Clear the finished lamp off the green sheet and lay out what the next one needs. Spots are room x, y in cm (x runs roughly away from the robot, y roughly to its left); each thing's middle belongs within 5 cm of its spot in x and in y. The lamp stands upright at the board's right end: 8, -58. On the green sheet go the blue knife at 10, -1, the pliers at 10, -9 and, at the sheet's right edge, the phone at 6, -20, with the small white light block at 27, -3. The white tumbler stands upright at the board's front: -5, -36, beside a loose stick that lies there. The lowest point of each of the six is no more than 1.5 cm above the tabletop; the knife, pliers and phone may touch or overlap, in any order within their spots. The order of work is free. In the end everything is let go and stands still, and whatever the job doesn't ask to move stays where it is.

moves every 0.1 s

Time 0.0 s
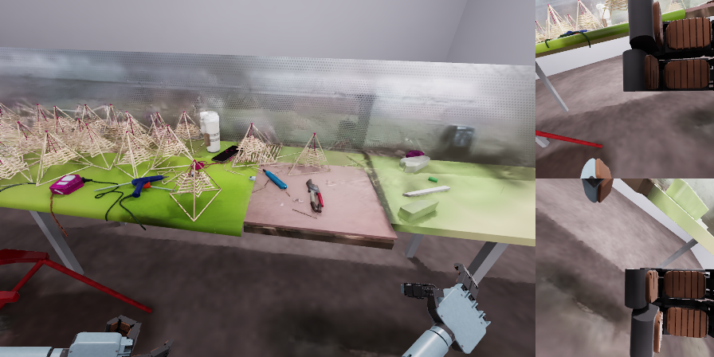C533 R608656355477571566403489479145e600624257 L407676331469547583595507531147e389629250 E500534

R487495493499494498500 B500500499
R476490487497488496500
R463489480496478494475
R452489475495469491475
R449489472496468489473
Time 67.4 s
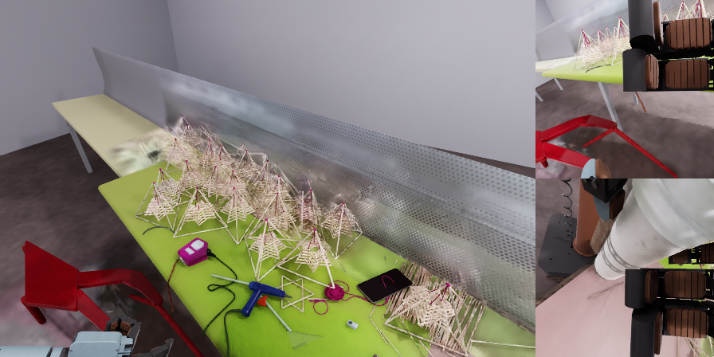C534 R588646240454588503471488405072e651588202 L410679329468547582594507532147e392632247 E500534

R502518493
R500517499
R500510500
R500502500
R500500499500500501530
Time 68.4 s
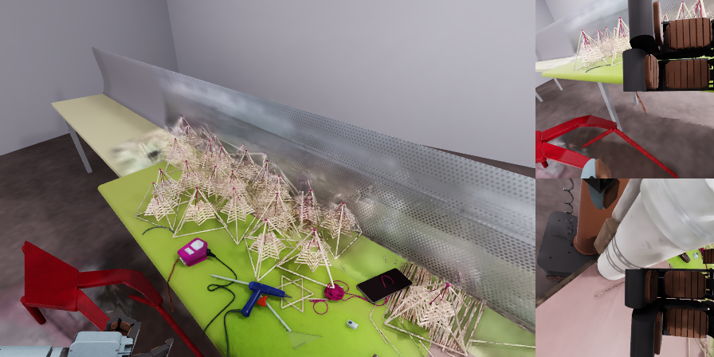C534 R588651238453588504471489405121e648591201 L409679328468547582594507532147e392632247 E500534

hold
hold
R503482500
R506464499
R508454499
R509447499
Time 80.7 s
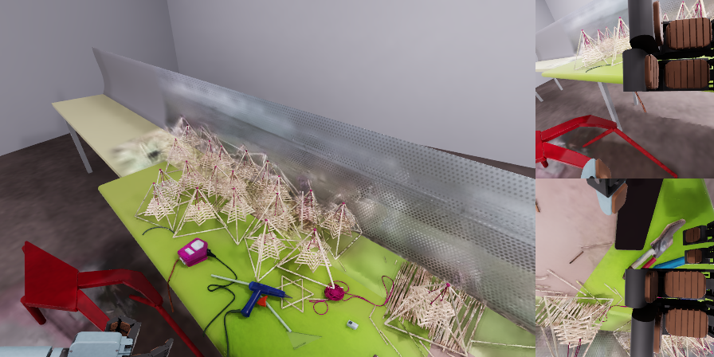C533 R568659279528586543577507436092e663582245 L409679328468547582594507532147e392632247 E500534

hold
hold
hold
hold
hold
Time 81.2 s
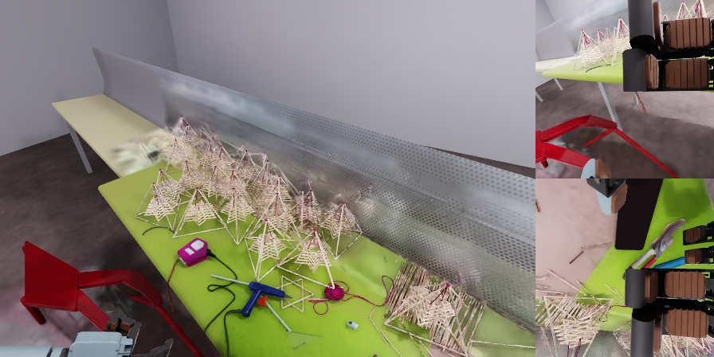C533 R568659279528586543577507436092e663582245 L409679328468547582594507532147e392632247 E500534

hold
hold
hold
hold
hold
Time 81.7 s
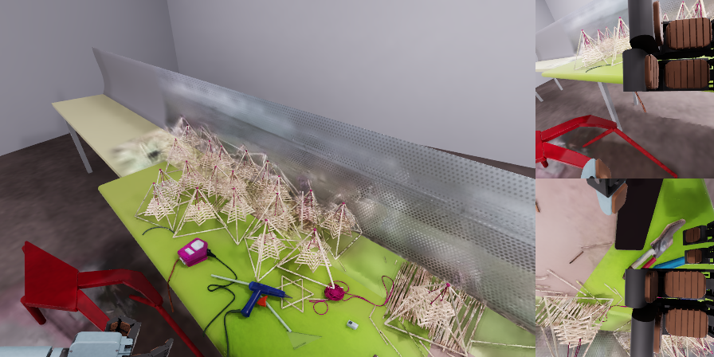C533 R568659279528586543577507436092e663582245 L409679328468547582594507532147e392632247 E500534

done
